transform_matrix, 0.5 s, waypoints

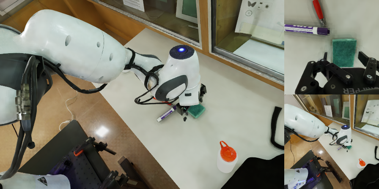R 633 -123 17, 0 0 -100, 100 -8 0, 85. Camera 386 -393 700, 17 60 -78, 70 -63 -33
matrix: 0.083 0.997 -0.003 0.633 0.997 -0.083 0.000 -0.123 0.000 -0.003 -1.000 0.017; gripper: 0.085

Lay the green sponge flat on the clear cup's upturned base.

matrix: 0.084 0.996 -0.001 0.634 0.996 -0.084 -0.002 -0.120 -0.002 -0.001 -1.000 0.018; gripper: 0.014
